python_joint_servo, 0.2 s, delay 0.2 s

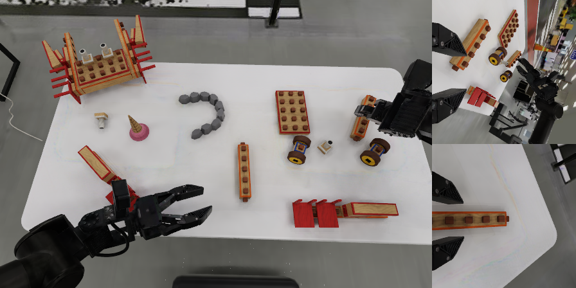R joints -43 -38 34 -70 -96 43 -56, 600 -372 63, 45 -22 -86, -44 -90 0, 51. L joints 152 106 100 -107 64 -24 -27, 325 116 119, 34 -91 -24, -85 -40 34, 51. Camera 213 86 740, 39 1 -92, 2 -100 0
right.servo_j([-0.742, -0.667, 0.590, -1.224, -1.668, 0.759, -0.985])
right.gripper.move(0.051)
left.servo_j([2.659, 1.847, 1.747, -1.867, 1.110, -0.416, -0.479])
left.gripper.move(0.051)

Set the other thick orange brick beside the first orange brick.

right.servo_j([-0.797, -0.613, 0.645, -1.066, -1.577, 0.739, -0.864])
right.gripper.move(0.052)
